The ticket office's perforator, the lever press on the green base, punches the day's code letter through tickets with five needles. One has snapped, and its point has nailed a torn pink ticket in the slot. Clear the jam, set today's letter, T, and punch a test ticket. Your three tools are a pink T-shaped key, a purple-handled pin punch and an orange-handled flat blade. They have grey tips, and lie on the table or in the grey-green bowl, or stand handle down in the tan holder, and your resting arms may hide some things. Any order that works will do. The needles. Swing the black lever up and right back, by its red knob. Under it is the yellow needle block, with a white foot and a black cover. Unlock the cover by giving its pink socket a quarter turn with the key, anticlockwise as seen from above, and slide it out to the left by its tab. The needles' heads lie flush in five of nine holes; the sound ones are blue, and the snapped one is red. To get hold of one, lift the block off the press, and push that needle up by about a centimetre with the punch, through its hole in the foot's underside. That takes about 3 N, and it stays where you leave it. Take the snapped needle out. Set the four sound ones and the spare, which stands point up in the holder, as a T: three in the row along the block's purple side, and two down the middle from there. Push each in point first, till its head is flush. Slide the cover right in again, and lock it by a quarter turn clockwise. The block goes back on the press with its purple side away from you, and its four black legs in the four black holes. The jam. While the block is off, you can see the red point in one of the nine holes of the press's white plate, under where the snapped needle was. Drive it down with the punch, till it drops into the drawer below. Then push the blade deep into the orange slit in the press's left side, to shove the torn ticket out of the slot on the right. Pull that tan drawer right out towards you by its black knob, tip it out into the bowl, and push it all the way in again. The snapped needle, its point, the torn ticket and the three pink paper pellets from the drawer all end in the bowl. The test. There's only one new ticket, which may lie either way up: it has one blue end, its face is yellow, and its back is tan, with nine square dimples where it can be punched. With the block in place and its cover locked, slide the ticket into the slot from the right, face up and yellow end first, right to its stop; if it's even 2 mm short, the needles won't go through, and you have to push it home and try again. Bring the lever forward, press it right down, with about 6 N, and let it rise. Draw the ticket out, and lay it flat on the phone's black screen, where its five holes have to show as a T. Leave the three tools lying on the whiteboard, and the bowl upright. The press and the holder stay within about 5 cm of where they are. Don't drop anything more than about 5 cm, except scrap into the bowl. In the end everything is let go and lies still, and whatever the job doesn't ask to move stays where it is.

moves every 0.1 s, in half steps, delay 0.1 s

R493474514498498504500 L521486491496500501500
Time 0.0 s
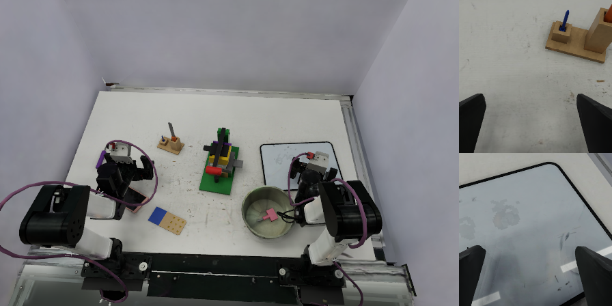C558 R577722374541523589591492460091 L416718381511526596599495490091

R485450529495498511500 L541472485492502503500
R486442533497498509500 L539466486494500502500
R480398535499496517500 L557442482491500501500
R474392515492494520500 L568436479482496502500
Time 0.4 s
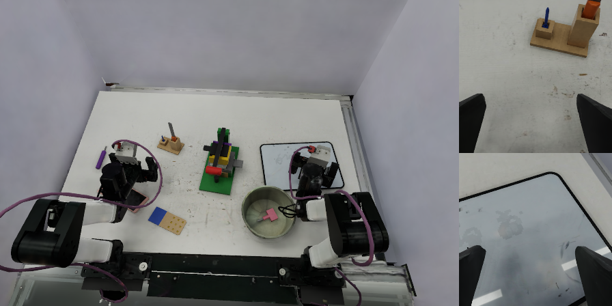C558 R576716376540524588592494460091 L422715378514528595599497486091

R466380481483494525500 L587426472476496504500
R464370457483494528500 L594420465474496505500
R453422440470494531500 L570446461469490508500
R447476434462496532500 L552468459466486510500
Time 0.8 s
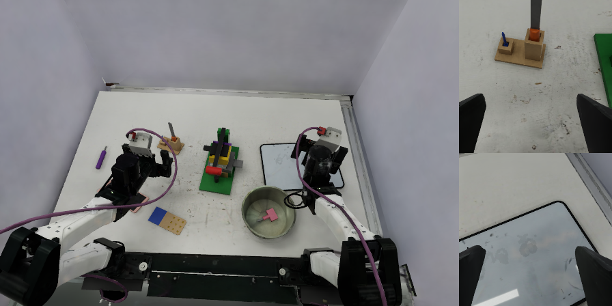C558 R572690375535526590593505463091 L441699374520534592598497479091

R443510439458496535500 L540474462471484510500
R442524447459498536500 L540464466477486508500
R445512457466500536500 L545456470478488507500
R443498468476502537500 L549452473480488506500
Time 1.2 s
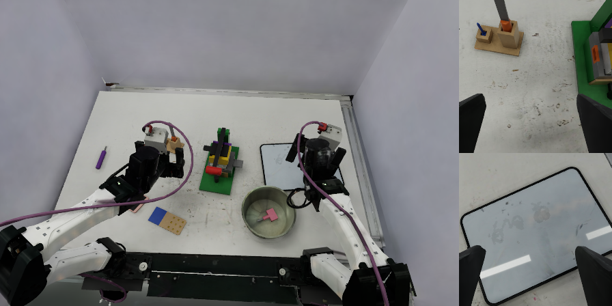C558 R564692368527548583592511463091 L451694369518545587598499480091

R441498472478504536460 L552452470480490506489
R440502470475506535460 L556456468480490506489
R441500472475508535460 L556462468481490508492
R445496467476512533475 L559474466481490508500
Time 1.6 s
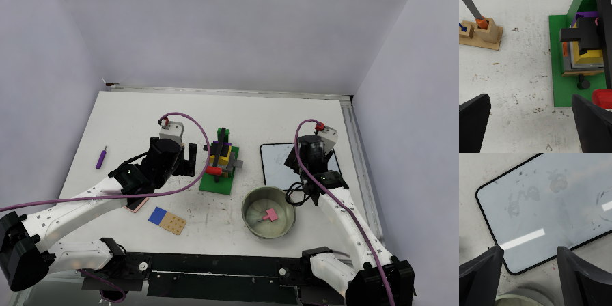C558 R557694364520560577590519461051 L462687365518553583598500479081

R447494463475514531479 L561486465481490508500
R448494460475514528490 L561494465483490507500
R451492455474518526500 L562504467483492507500
R454492451472520526500 L563512468484492505500
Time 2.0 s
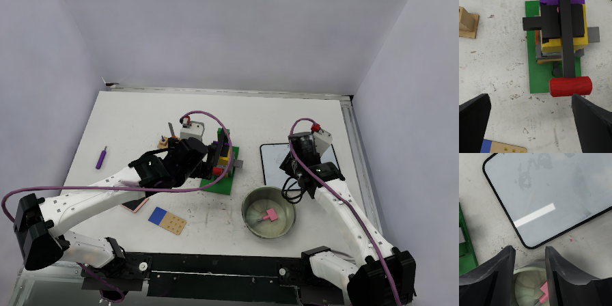C558 R549695360515572568586525455028 L475686359517561577597501477081

R457488449470520524500 L562516471484492505500
R457484438467526522500 L540508481491490504500
R456484426461530521500 L516498492496490501500
R457484413458536516500 L494486502502490499500
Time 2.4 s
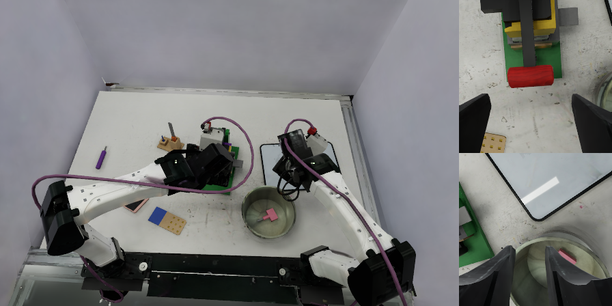C558 R542694353512582556579526445028 L485691355516569571597502476081

R466486405456542512500 L492480505503490498500
R470506400456546505500 L493478507506492498500
R473522401453548502500 L494476506506492498500
R485520426466538499500 L496478508506494498500
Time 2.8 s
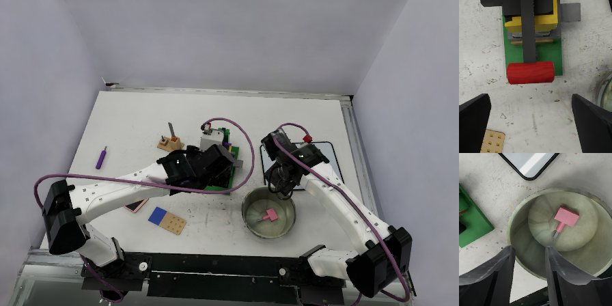C558 R534694342514592537569518430028 L484691354514569571598503478081

R489534447474534498500 L497484507503496498500
R489546464482530498500 L498492504
R482564466483526497500
R488566467482520495500
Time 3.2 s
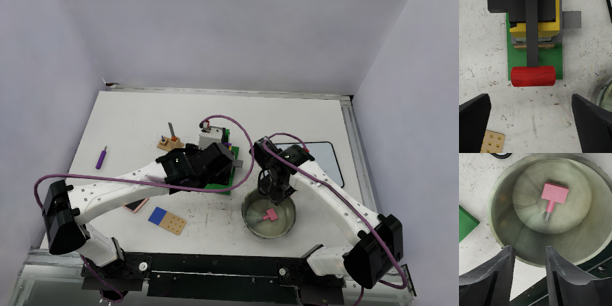C558 R531701334519596521557506418028 L484689355513568572598502481081

R492560474488516496500
R495546482494514499500
R497544481496512498500
R498540482495510496500
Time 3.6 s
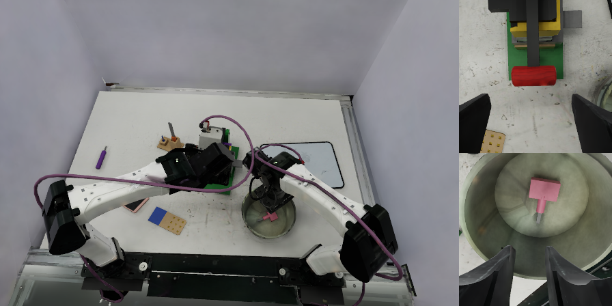C558 R529710331521597515552502415028 L484689355513568572598502481081

R497534485495508496500
R500528486495508496500
R502524484495506496500
R503522483495506496500
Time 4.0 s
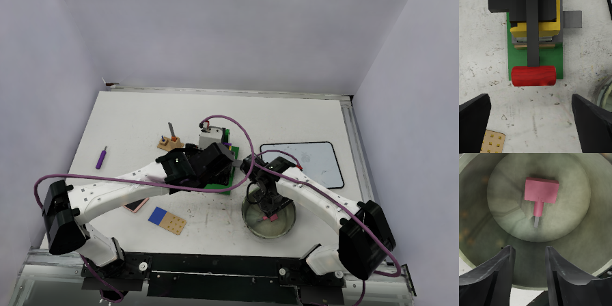C558 R528714330522597514550501414028 L484689355513568572598502481081

R503522483495506496500
R503522483494506494500
R505518485496504493500
R506512487497504495500
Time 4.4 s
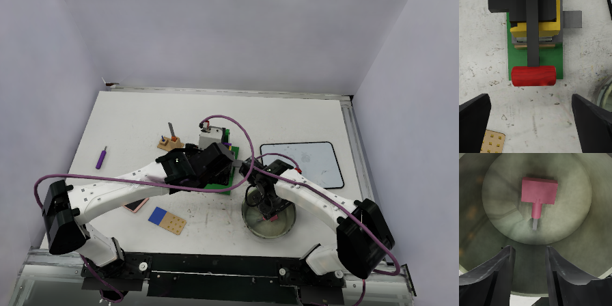C558 R528717330522597513549501413028 L484689355513568572598502481081

R508508487497502495500
R510504489497502495500
R510502489497502495500
R511502488497502495500
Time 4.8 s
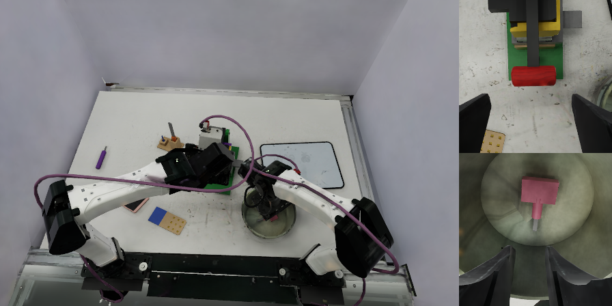C558 R527718329522597513549501413028 L484689355513568572598502481081

R511502488497502495500
R511502488497502495500
R508500490
R507498493
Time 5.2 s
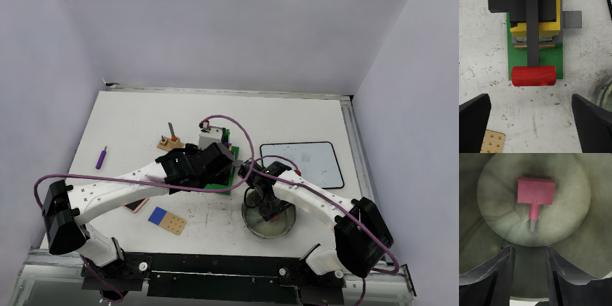C558 R528718328523597512548500412028 L484689355513568572598502481081

R505498497
R504498499
hold
hold
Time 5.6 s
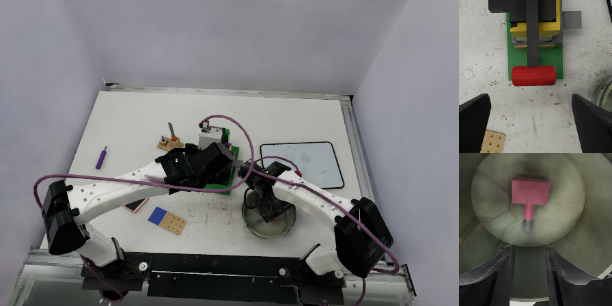C558 R528718327524596511548498412028 L484689355513568572598502481081

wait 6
L506518513502498499500
L511536524501496497500
L514552532
L509572535498496501500
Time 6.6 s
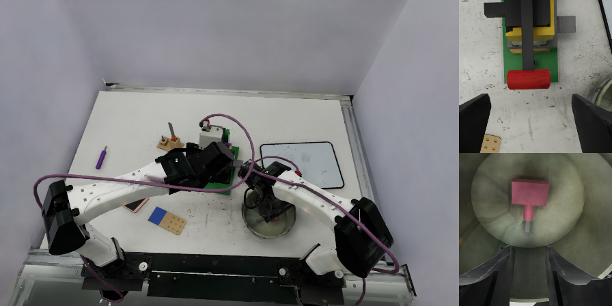C558 R529718328524596511548498412028 L487687357516565574598497481081

L500588533496496508500
L497592528494498509500
L496572519494500509500
L493556512496500508500
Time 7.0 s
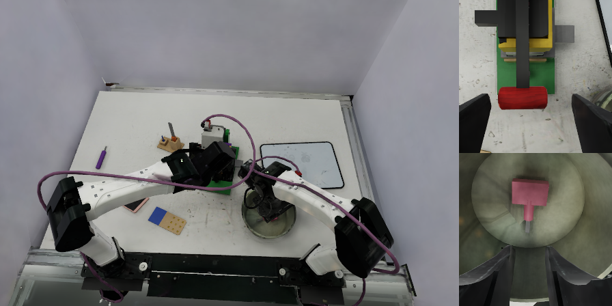C558 R529718328524596511548498412028 L488693360516565574598497482081

L493544507497500509460
L489546502495500511460
L487548502493498512460
L501542497493500504460
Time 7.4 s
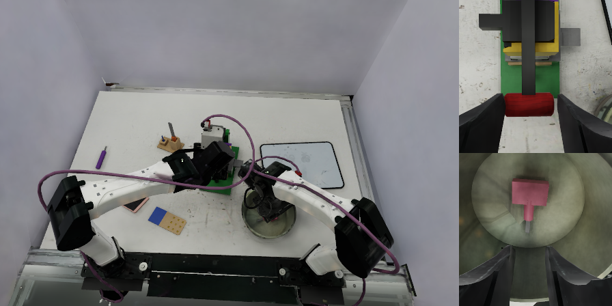C558 R529718328524596511548498412028 L487695362514565575598498483051

L501540497493500504460
L501534497493500504460
L501496502501500504490
L500458507507500503490
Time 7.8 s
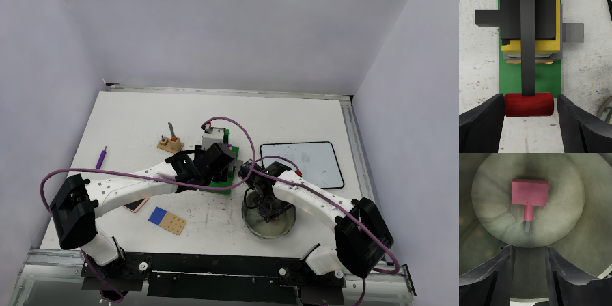C558 R529718328524596511548498412028 L487699362514567573599498483051

R497522502500504500500 L501426516513500501490
R497542502501510502500 L500400526517500501490
R497544502500510500500 L500406526517500501490
R497556499500514500500 L504394538521500498490
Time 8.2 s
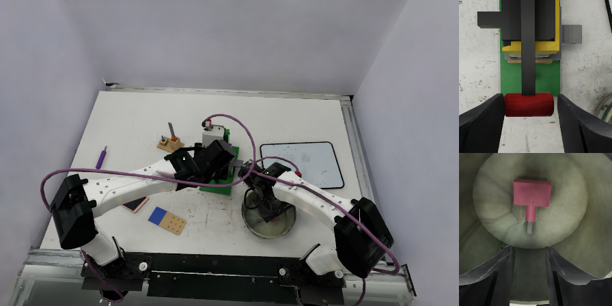C558 R529721328524596511546499411028 L487694362513567573599499483051

R493560504500516500500 L505382552525500498490
R495554503500514500500 L505390552525500498490
R494546502498510501500 L509386568529500497490
R492538503501508502500 L511388582534500497490
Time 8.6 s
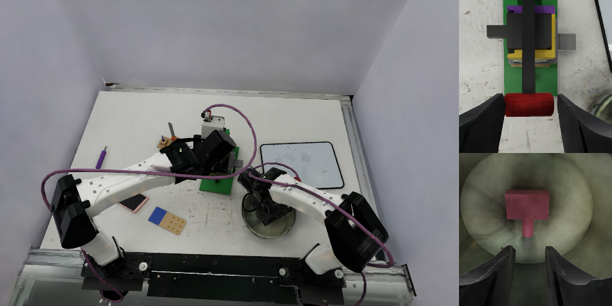C558 R528727328525596510542499409028 L487685363514566574599499483051

R494530502 L511398579531500496490
R496534498 L514396594536500496490
R497536495 L516400604536498496490
R498532494 L515418596533496495490
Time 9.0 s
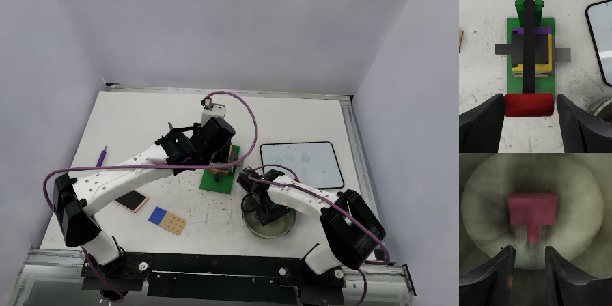C558 R527730329524596511540501408028 L488675369516561578598499481052

R500526493 L514426605531496496490
R498518494 L515444610528494496490
R498514494 L513466592519494497490
R501514490 L512484595514494500490
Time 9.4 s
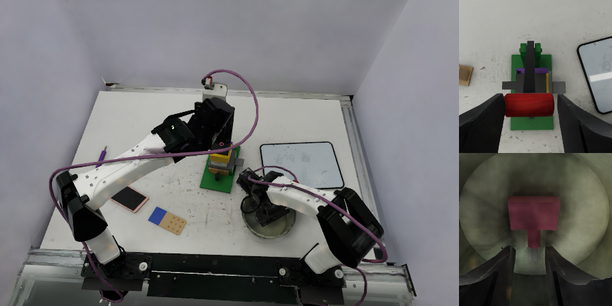C558 R527731329524596512540501408028 L491661382518547586598499480052

R501514490 L510502592509494499490
R502514492 L507514572503494501490
R502510492 L506524575501494502490
R502510492 L506532575498494501490
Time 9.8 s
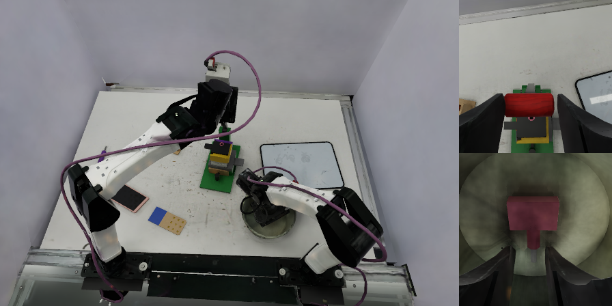C558 R527732329524596511540501408028 L493655394519538591598499480052

R502510492 L503536560495494503490
R502510492497500499472 L503544567497494502490
R502510492496500501472 L503550567497494502490
R501510497497500499482 L501550552492494503490
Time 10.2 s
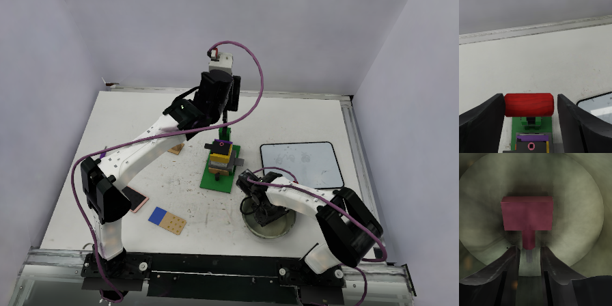C558 R528732327526596509540498408005 L495654405519531593598499480052

R498510504500502500495 L502556561494494502490
R498510504498502501495 L501560564495496503490
R498510504500502500495 L499558549492496503490
R498510504 L495554529489496505528
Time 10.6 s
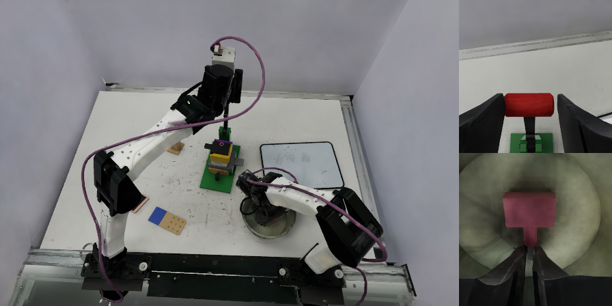C558 R528732327526596509540498408006 L498657417519526595598499480051

R498510504 L489546505484496505528
R498510504 L488542493482496505526
R498510504 L486520493488496503500
R498510504 L484492494494496499500
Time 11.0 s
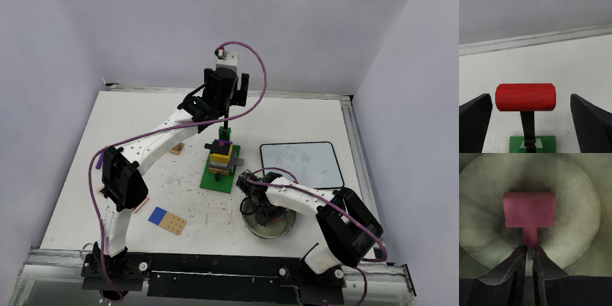C558 R528732327526596509540498408006 L498666418518533593598501481078

R498510504 L485478495
R498510504 L487472499502496496500
R498510504 L485452481505496497500
R498510504 L485434462507498496500
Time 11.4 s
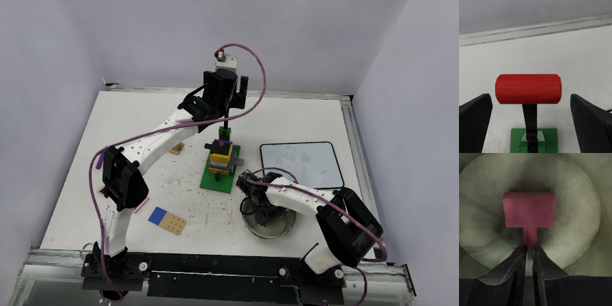C558 R528732327526596509540498408006 L497667417517536592598501482078

R498486504 L482420436506498498500
R498464504 L480400415508498497500
R498452504 L482416428508498497500
R496442505 L492450448
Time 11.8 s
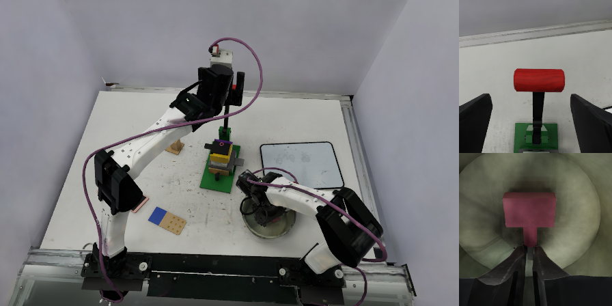C558 R528731327526596509540498408006 L494657412517534593598499483078

R493438507 L496492472
R494440506 L498522487496498508500
R496444505 L501528490494498509500
R496446505 L502522492497498507500
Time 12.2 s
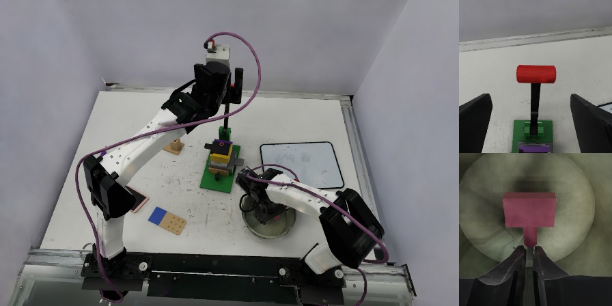C558 R528727327527596508539497408006 L493651407517531593598498483078

R496446505 L503518493
R494446506503498505495 L504512495
R494450506503498505495 L507498496
R496456505503498505495 L503488498
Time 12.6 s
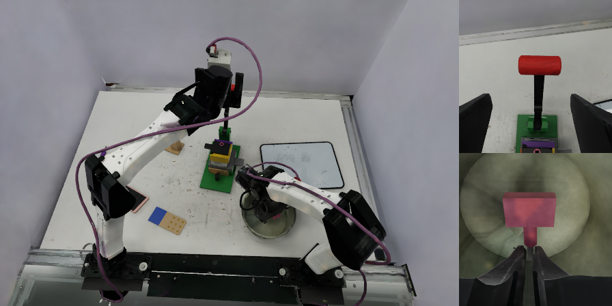C558 R528724327527596508539497408006 L493655406515534593599501484078

R496462505 L501490502
R496466505 L501490502
R494466506503498505495 L501490502
R493466507503498505495 L501490502
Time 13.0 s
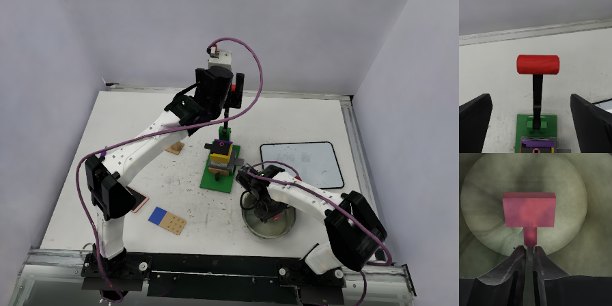C558 R528723327527596508539497408006 L493655406515534593599501484078

R494470506503498505495 L500492500
R497482502 L500492500
R501494497 L500494500
R499502496 L499496498
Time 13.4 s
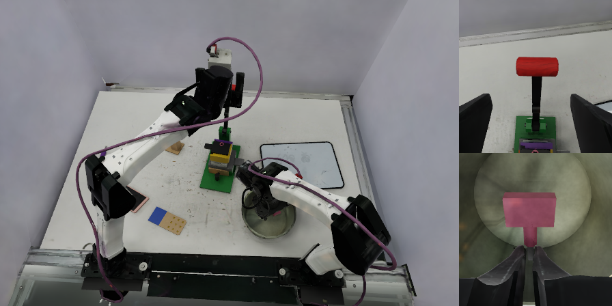C558 R527719328525596510539500408006 L494654407515533593599500484078

R499502498 L499496498
L499496498
L499496498
R497502502 L499496498
